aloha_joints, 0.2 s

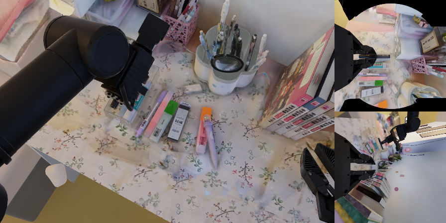R joints 75 -42 -1 -146 -15 -14 -30, 269 -237 221, 97 10 -24, 11 -99 3, 21. L joints -74 16 -82 -69 99 69 47, 545 67 76, 37 6 -93, -58 -76 -28, 16. Camera 155 55 833, 37 -9 -92, -22 -97 0
[-1.284, 0.279, -1.433, -1.208, 1.724, 1.196, 0.818, 0.15, 1.315, -0.738, -0.013, -2.548, -0.266, -0.246, -0.523, 0.20]

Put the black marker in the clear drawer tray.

[-1.275, 0.268, -1.448, -1.188, 1.688, 1.177, 0.783, 0.09, 1.315, -0.738, -0.013, -2.548, -0.265, -0.246, -0.523, 0.20]
